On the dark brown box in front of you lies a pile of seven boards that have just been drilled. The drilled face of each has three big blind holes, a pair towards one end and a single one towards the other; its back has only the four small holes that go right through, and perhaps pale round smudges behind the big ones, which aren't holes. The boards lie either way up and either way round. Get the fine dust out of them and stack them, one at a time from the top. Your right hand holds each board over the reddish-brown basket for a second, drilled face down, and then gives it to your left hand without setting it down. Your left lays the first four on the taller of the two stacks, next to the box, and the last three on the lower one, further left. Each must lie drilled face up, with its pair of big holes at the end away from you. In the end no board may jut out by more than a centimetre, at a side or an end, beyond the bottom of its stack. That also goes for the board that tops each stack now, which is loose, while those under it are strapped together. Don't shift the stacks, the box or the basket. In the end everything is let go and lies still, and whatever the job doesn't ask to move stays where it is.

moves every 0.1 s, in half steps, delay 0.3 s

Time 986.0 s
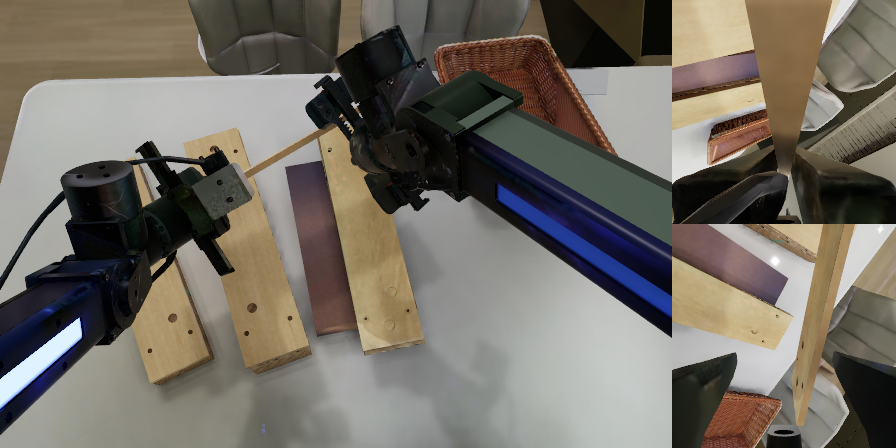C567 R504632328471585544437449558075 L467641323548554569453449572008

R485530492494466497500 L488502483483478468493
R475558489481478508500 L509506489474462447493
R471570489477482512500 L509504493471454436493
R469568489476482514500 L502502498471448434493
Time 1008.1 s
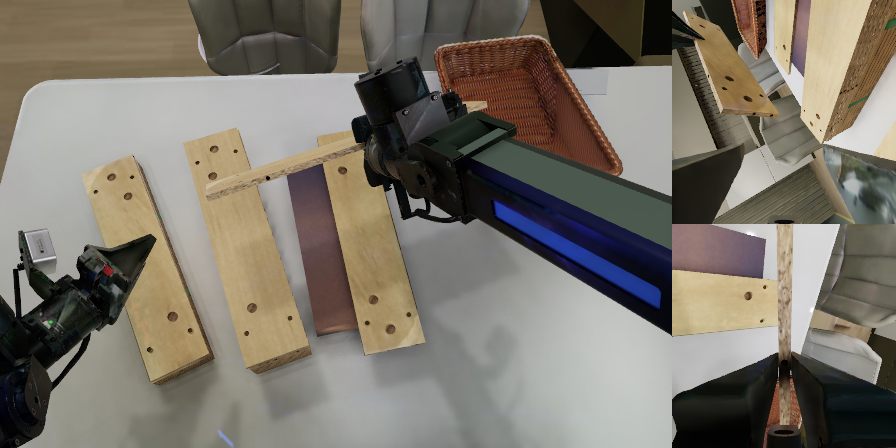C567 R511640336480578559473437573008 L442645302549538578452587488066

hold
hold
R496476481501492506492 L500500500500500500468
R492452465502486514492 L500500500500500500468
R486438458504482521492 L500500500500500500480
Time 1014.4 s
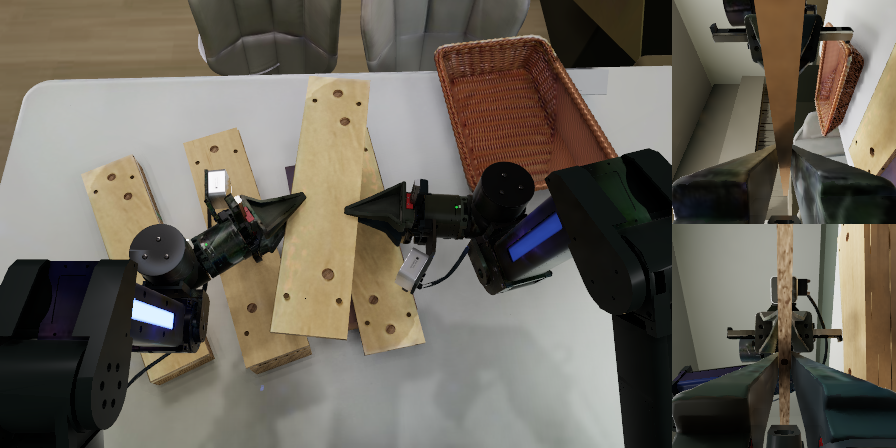C567 R503648316400501509501600498008 L490649321583500556500600500008

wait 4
R500498500502500500540
R500498500500500500540
R500502500498500500540
R500508502494502499540 L500490500
R502512500494502499526 L502486500
R500512500494502499512 L502488500
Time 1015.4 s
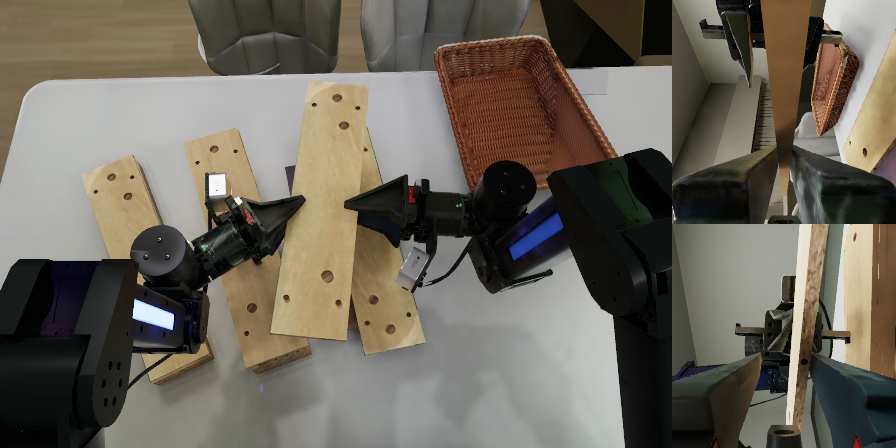C567 R503646316400500508500600502043 L490651321583501556500600497008

R500510500 L502490500
R500506500 L502494500
L502496500
R516502498
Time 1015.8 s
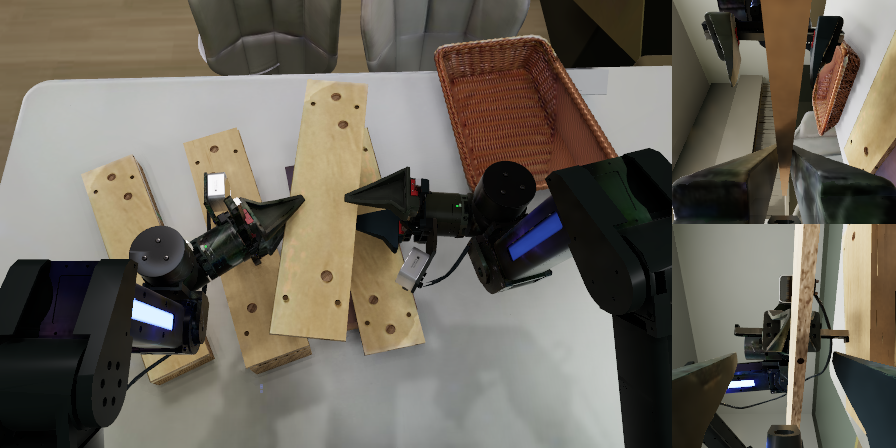C567 R503647316400500508500600500075 L490651321583500556500600499008

R532500497
R547498497 L472502501498498502493
R553496496 L441506502498494504493
R555494494 L417508503497492508493
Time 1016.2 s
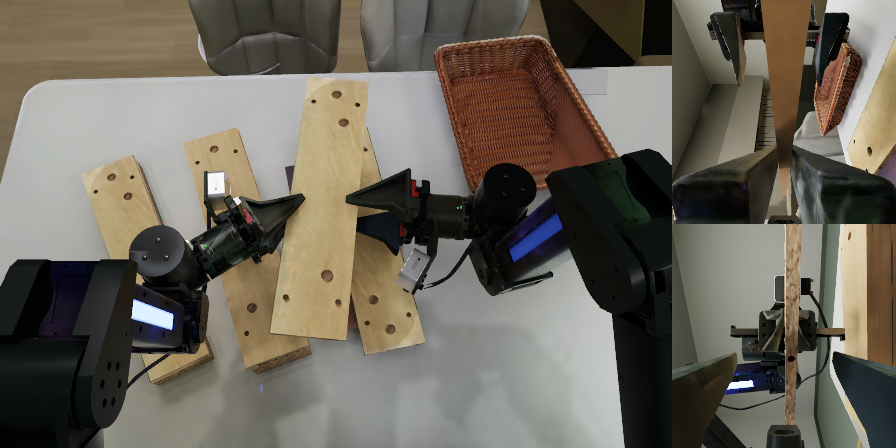C567 R504648316400501509501600498075 L490650321583500556500600500008

R535492494 L439508502499494506493
R488504501503498490500 L449512492499494510493
R449516509502498478500 L445516486497490514493
R428528514499500472500 L429518484496486516493
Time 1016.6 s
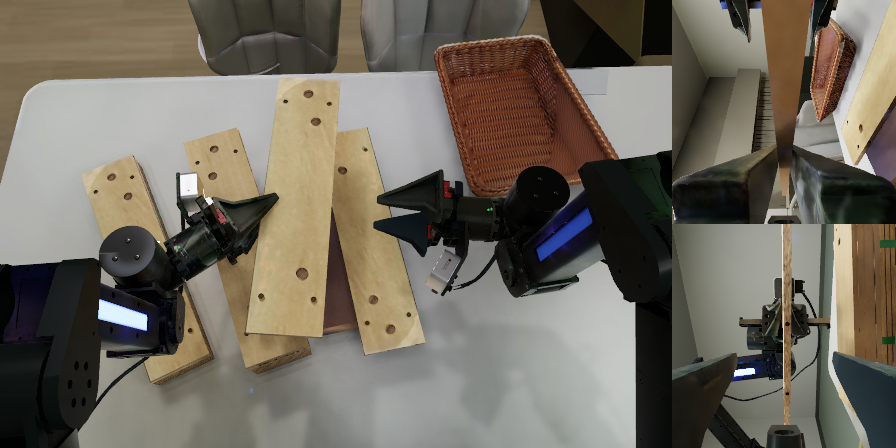C567 R514649316401501510501600497075 L479650322580502560498600499008

R450528513500502478500 L440514494499488512493
R481516506473506485500 L443518492498488514493
R500502504445510492500 L439520487496486516493
R502496502426514494500 L427522484496484520493
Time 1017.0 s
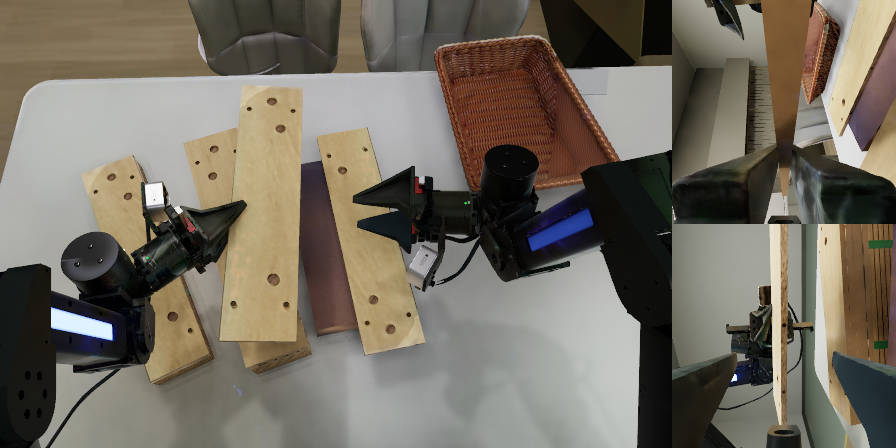C567 R505651317401512509512599497075 L468652320575509565491600498008

R500498500444510496500 L441518492497486514493
R500498500442514494500 L445520490497488514493
R500496502434518495500 L441524486496486516493
R498494502424520494500 L429528482496484518493
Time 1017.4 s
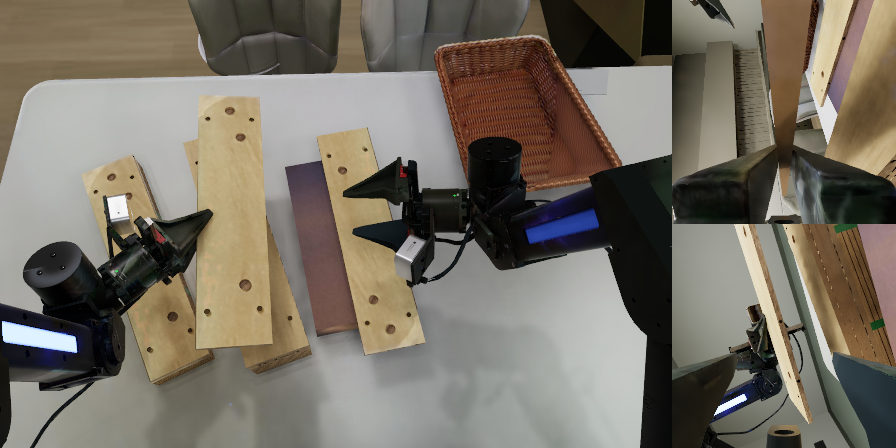C567 R504653318403522510517592465075 L456655318567517572481598495008

R498496500446514496500 L445522490498488514493
R500496500446516496500 L449524488499490512493
R500496500436522495500 L445528486498488514493
R500492502426526494500 L431536483496484516493
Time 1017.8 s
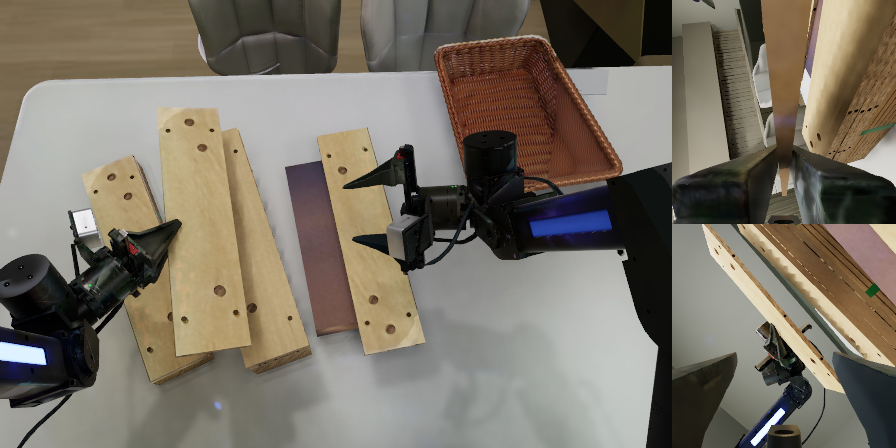C567 R504653318405530510515570430075 L445658316558524578473596491008

R498492502446520496500 L447530486495488512493
R500494502446522496500 L451532487495490512493
R498494502436528495500 L447534484497488514493
R498492502426534496500 L433540483496484516493
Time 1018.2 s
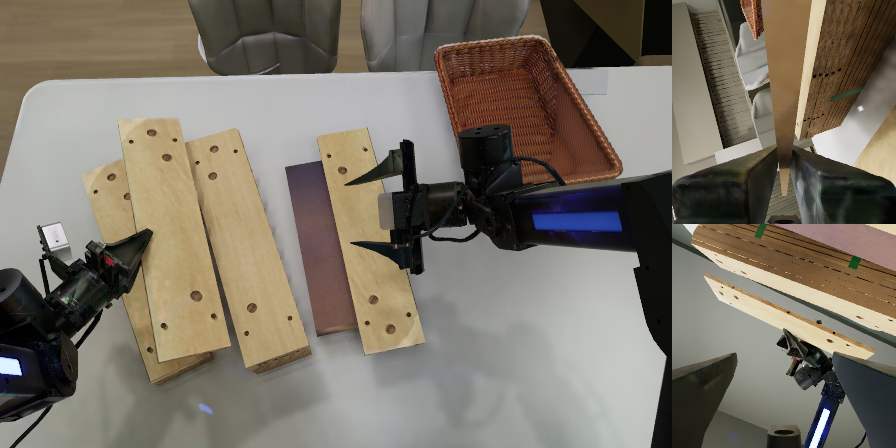C567 R504654318408538509506538408075 L434663314548529583465593488008

R498492502410546494500 L433546487496486516493
R500494502396556491500 L447552488497490514493
R500492504392564490500 L473554493499496508493
R500492502392568492500 L490552495
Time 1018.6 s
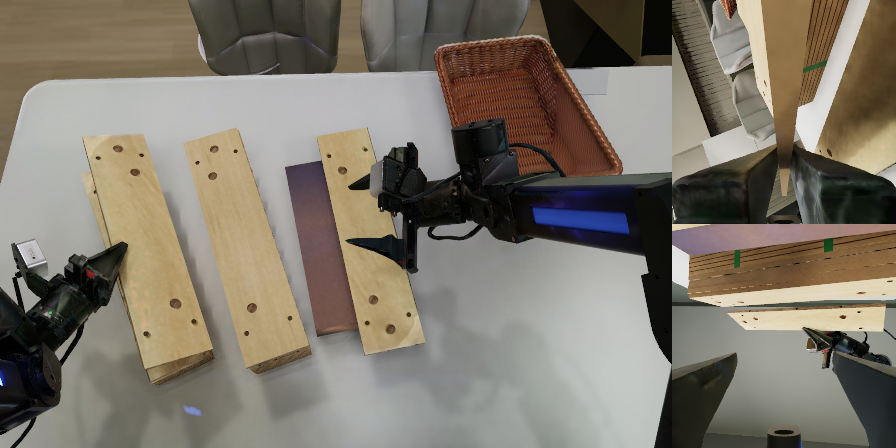C567 R504654317411546509488496401075 L423669312537535586458589482008

R500494504394574493500 L500530498
R500492504396578491500 L502508500
R481514510435554483500
R460536516472526477500
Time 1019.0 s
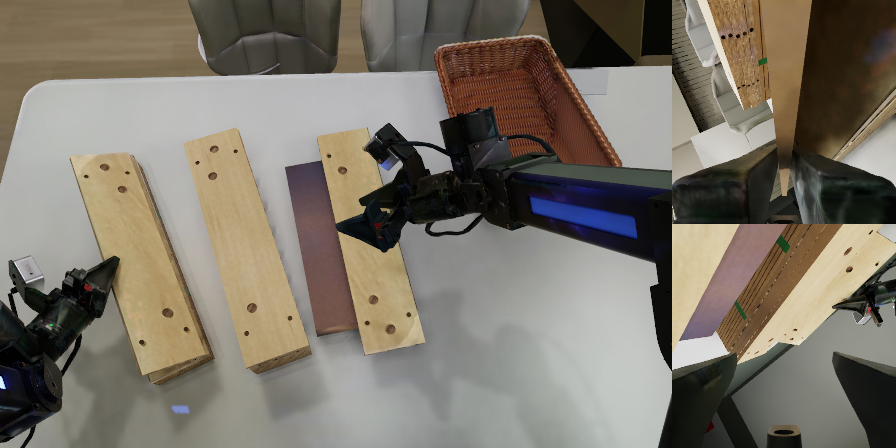C567 R505655317419558508451440437075 L418678310532538587455587479008

R448552516495506473500
R467536510500502482500
R470536517502502480500
R465542522503502474500
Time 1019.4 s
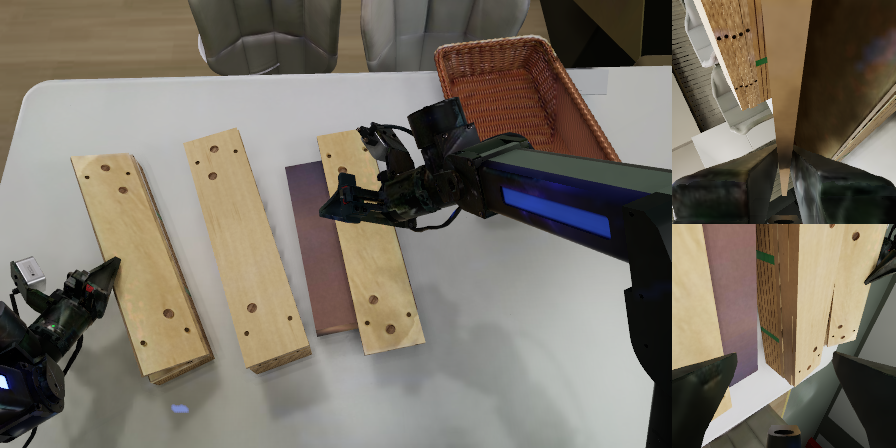C567 R500660318429570507430432479075 L418679311532537587454586480008

R460550516501500472500
R475530507502498482500
R489526511502502486500
R490526515501504488500
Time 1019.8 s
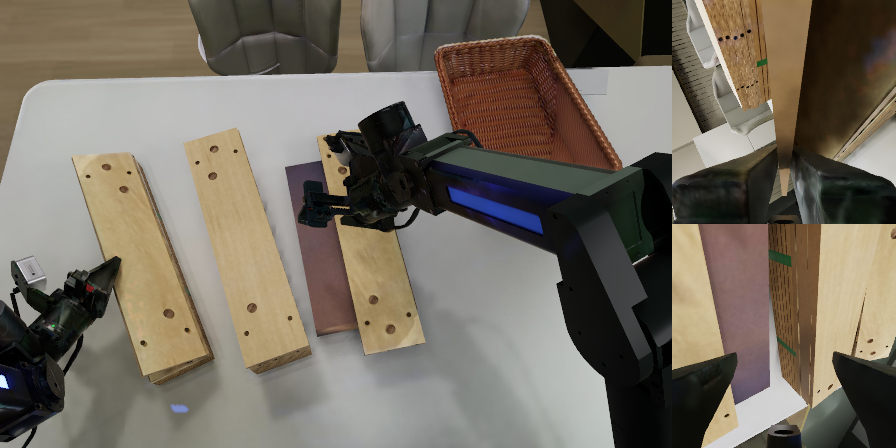C567 R493668320441581506420443481075 L418679311533537587454587480008

R487530511499504488500
R487524505499502492500
R493518507
R497514508
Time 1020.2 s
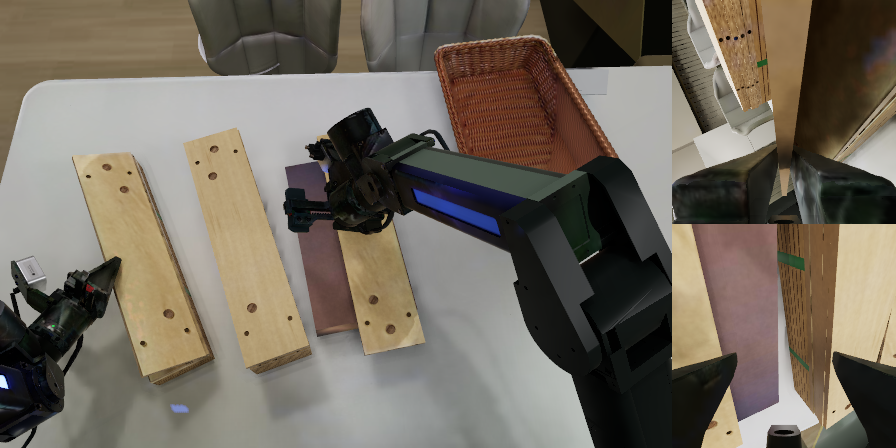C567 R491675321450586506414451483075 L418679311533537587454587480008

R497512510
R495512510506498503500
R497514510506498503500
R497512510
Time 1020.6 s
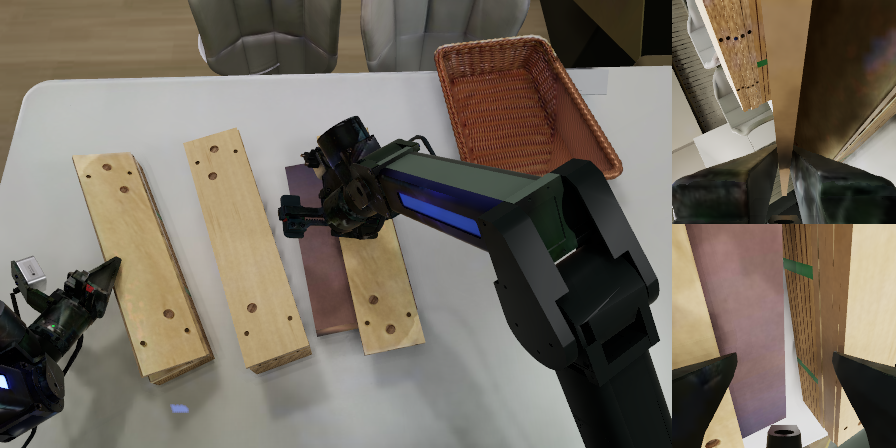C567 R490679320453588504413454485075 L418679311533537587454587480008

R497506510
R497502510
R497498510
R497498508
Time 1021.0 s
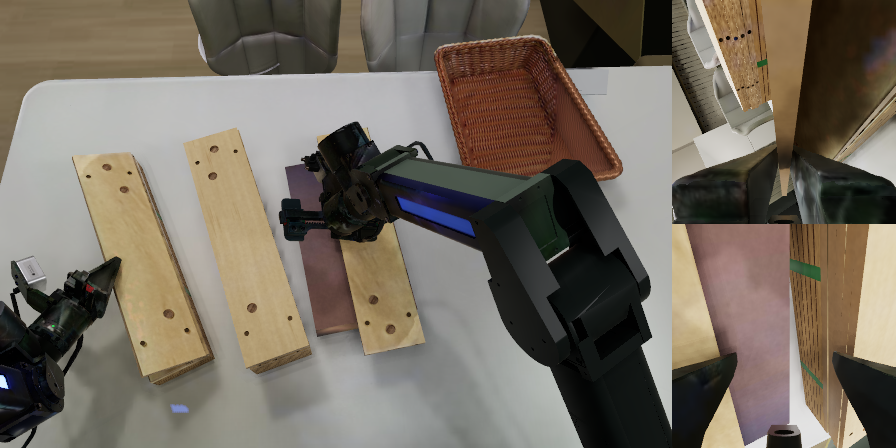C567 R490682320452588505413454485075 L418679311533537587454587480008

R497496508
R497496508
R497498508
R497498506
R500498504
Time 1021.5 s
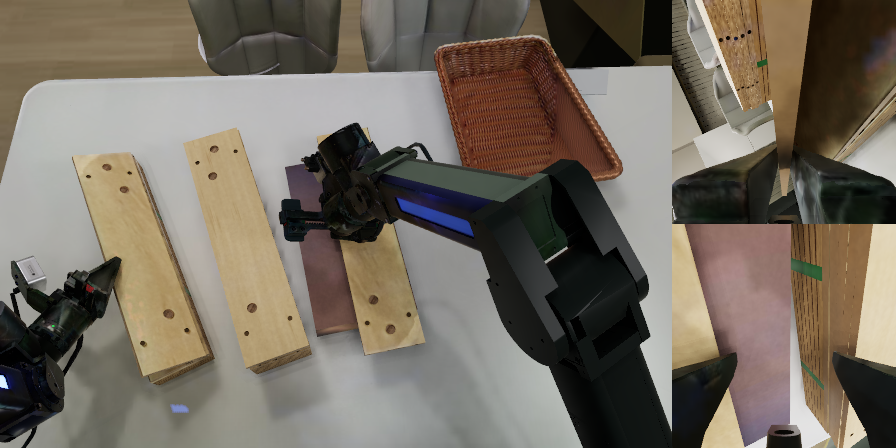C567 R490682321452588505413453485075 L418679311533537587454587480008

hold
hold
hold
hold
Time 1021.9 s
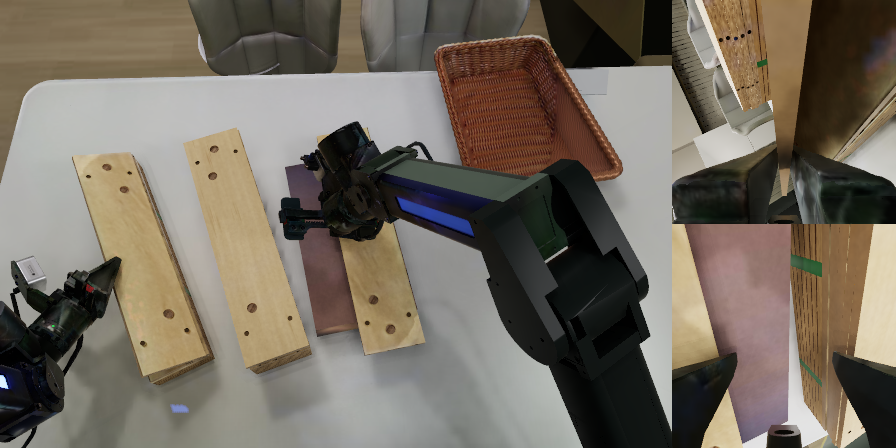C567 R490682321452587506413453484075 L418679311533537587454587480008

R502504500 L500508500500498500540
R504508500 L500514500500500500540
R520508504 L498512500498498500540
R536506504 L498508498498498500530
R544504505 L500510500491498513516
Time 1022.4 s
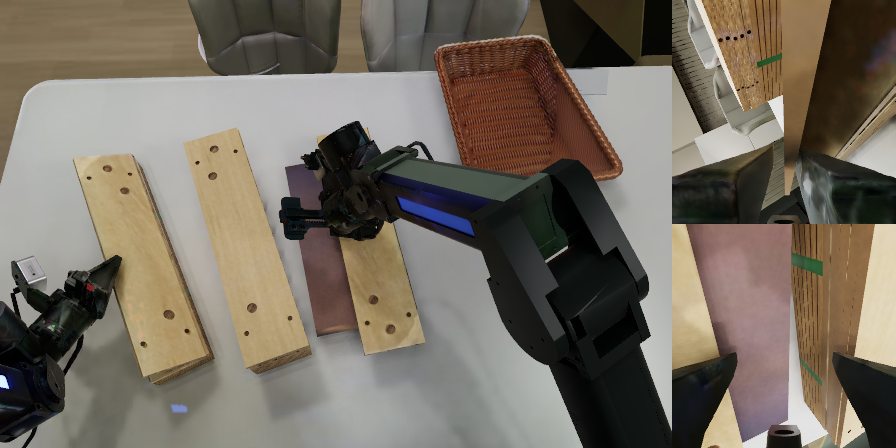C567 R490682322452587507413453483075 L418679311533536587454587481036

R552504506 L500514500483496528507
R557510508499502494500 L502518500478496538500
R560514506499502492500 L502522498476496540500
R544492501499502492500 L483522486481498530500
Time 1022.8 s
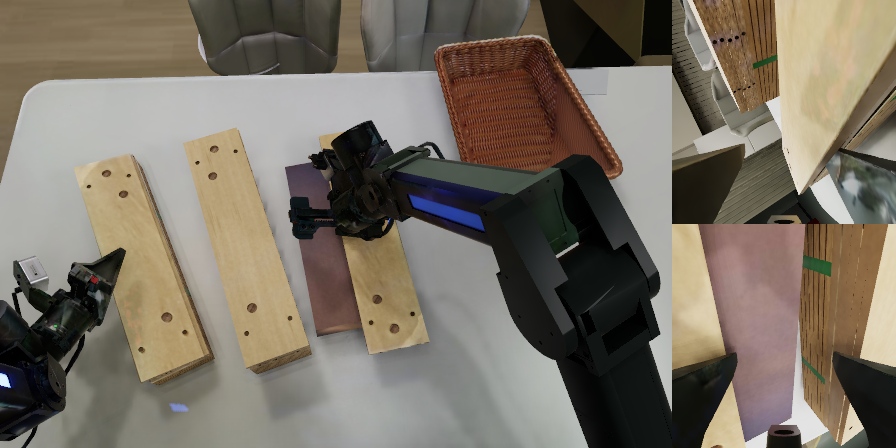C567 R493682322449586505415450482075 L418680311532539586451585480065

R532470499499504490500 L466518476486498521500
R546470487496504502500 L464518478488496515500
R563478479496502516500 L475518485491496513500
R569486471493498525500 L487520489489498513500
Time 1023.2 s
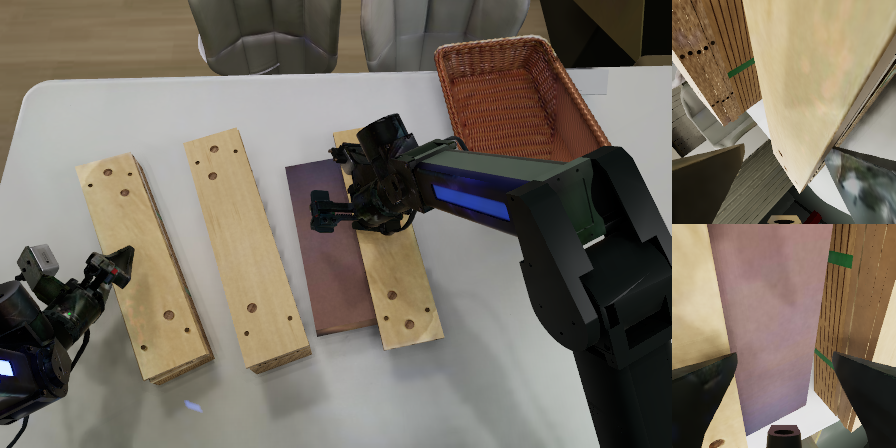C567 R500680324449586506415451482075 L418681311523553582435570472066

R550486485498498520500 L491518491489498511500
R544482485500498522500 L496518496491496509500
R547482475499496526500 L504518502491496509500
R563482473497498530500 L508520505491496511500
